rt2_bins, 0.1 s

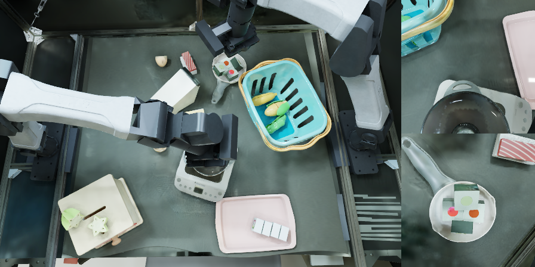R 283 -124 137, 3 7 -100, 85 52 6, 46. L -45 -13 120, -5 -59 -81, -100 10 0, 50. Camera -184 0 768, 28 1 -96, -2 -100 -1

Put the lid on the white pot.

0 128 128 128 128 128 128 93 128 128 136 128 128 128 84
